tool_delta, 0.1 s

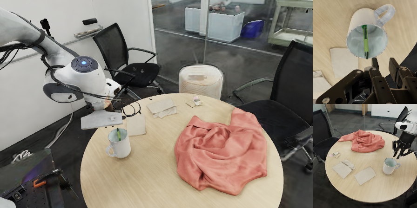R -247 542 600, -8 95 30, -99 -3 -14, 23. Camera 745, -5 60 80, 100 9 0

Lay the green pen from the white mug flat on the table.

R501483508501497494499
